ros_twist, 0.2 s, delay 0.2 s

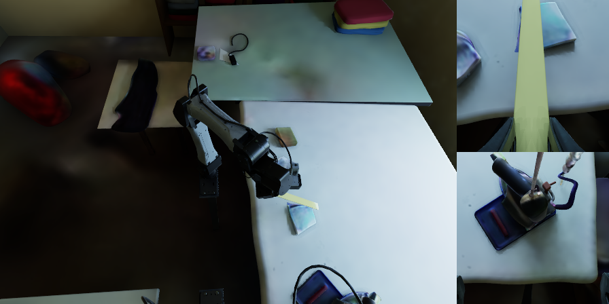R 274 -306 319, 49 2 -87, 2 -100 -1, 98. L 222 96 210, 42 -3 -91, -7 -100 0, 25. Camera 55 -208 967, 3 52 -85, 100 -6 0

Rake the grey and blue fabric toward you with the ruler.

right_twist: {linear: {x: 0.000, y: 0.000, z: 0.000}, angular: {x: 0.00, y: 0.00, z: 0.00}}
right_gripper: {position: 0.098}
left_twist: {linear: {x: 0.004, y: 0.140, z: -0.025}, angular: {x: -0.02, y: -0.14, z: 0.04}}
left_gripper: {position: 0.000}
